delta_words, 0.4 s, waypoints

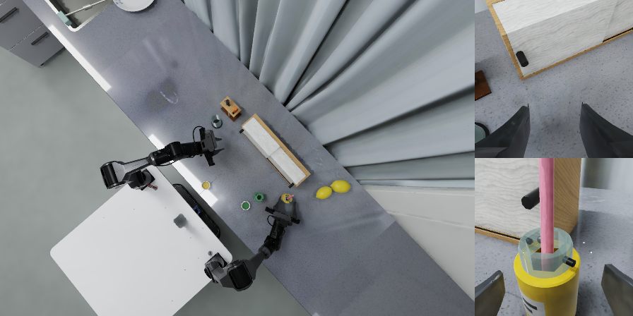R 239 1255 -88, 37 23 90, 93 -1 -37, 69. L -80 1148 173, 73 64 21, 28 0 -96, 39. Camera 1299, 0 100 10, 100 0 0

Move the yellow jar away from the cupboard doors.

R right 1 down 12 away 10 tipleft 1 open 1 L open 1
